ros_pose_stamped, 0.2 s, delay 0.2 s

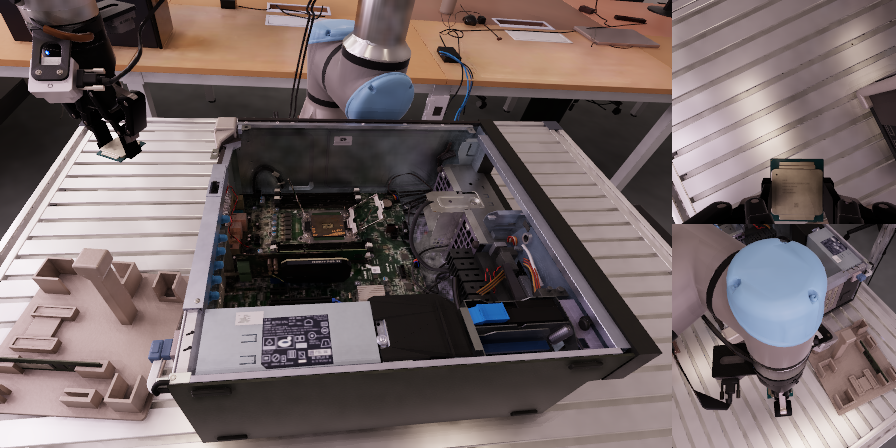R 265 -347 136, 0 0 -100, 44 90 0, 44. Camera 756 -92 474, -68 11 -72, 9 99 7
pose: {position: {x: 0.2649, y: -0.3474, z: 0.1360}, orientation: {x: -0.225, y: -0.974, z: -0.002, w: 0.000}}
gripper: {position: 0.0444}

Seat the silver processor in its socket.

pose: {position: {x: 0.2849, y: -0.2366, z: 0.1943}, orientation: {x: -0.420, y: -0.907, z: 0.002, w: 0.000}}
gripper: {position: 0.0260}
